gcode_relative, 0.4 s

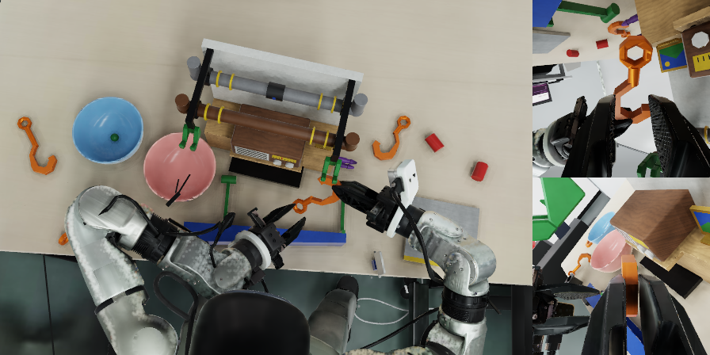R 279 -95 166, 40 89 -23, 62 -45 -65, 10. L 234 -29 138, 69 -57 -44, 70 69 21, 24. Camera 77 -5 940, 26 3 -97, 13 -99 0

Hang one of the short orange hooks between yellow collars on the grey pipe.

T1 G91 G1 X11.6 Y-11.7 Z-0.5 A-4.4 B0.7 C-2.5 S0.0
T2 G91 G1 X20.1 Y14.5 Z2.9 A-0.1 B0.1 C-0.5 S23.6
